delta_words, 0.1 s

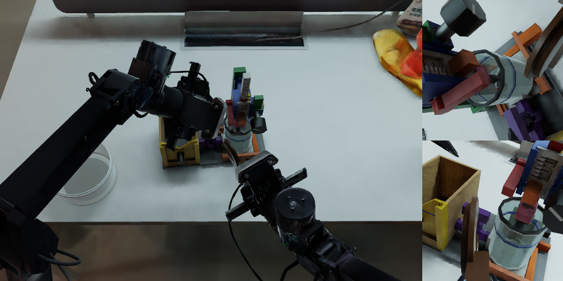R 72 684 340, -40 32 86, 88 -13 46, 14. L -8 638 445, 65 71 26, -31 56 -77, 45. Camera 852, 0 86 51, 100 0 0

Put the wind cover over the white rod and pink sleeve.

R right 2 down 6 tipaway 5 cw 1 tipright 11 close 14 L right 0 tipaway 0 close 1
